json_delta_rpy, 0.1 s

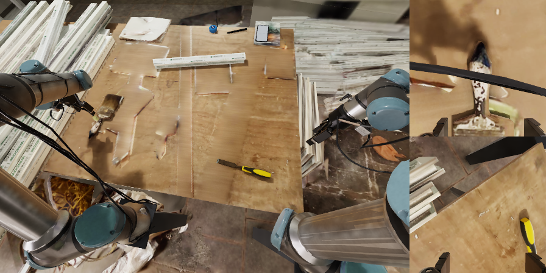R 433 -329 176, -18 35 -92, -79 50 35, 87. L 470 780 114, 0 0 -100, 14 99 0, 87. Camera 73 8 859, 41 14 -90, 16 -98 -8

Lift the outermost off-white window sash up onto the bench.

{"right": {"position": {"x": 3.1, "y": -4.7, "z": 2.0}, "rotation": {"roll": 0.4, "pitch": 0.3, "yaw": -0.7}}, "left": {"grip": 1.00}}
